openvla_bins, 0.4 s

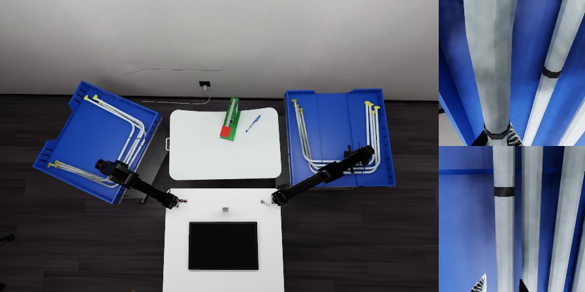R 804 95 1700, 4 20 98, 0 98 -20, 25. L -603 121 1716, 15 -10 98, -91 -40 10, 13. Camera 1712, -2 -20 -98

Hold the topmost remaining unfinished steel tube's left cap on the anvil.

129 131 142 128 129 128 73 128 129 135 128 127 128 74
